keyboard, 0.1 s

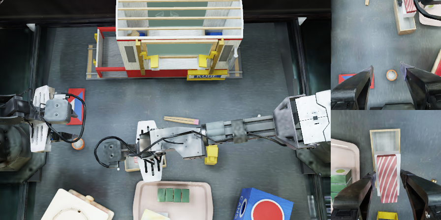R -49 888 108, -19 98 -2, -10 0 99, 36. L -231 796 175, 57 82 1, 3 -1 -100, 43. Camera 976, 0 96 26, 100 0 0

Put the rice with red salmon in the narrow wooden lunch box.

R> d1 f1 w1 x36
